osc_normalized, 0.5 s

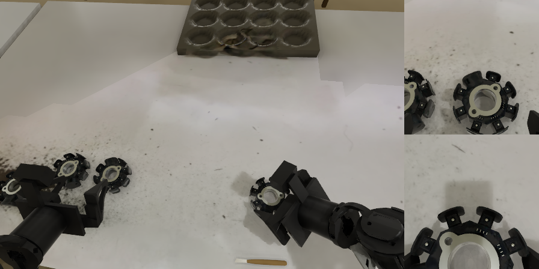R 433 -127 37, 43 53 -73, 78 -63 -1, 82. L 432 253 95, 84 -4 -54, -7 -100 -3, 89. Camera 315 -21 517, 48 9 -87, 6 -100 -7

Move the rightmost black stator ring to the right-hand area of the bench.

[0.116, -0.277, -0.068, 0.000, -0.005, -0.090, 0.10, 0.005, -0.034, -0.092, -0.003, 0.133, -0.054, -0.98]
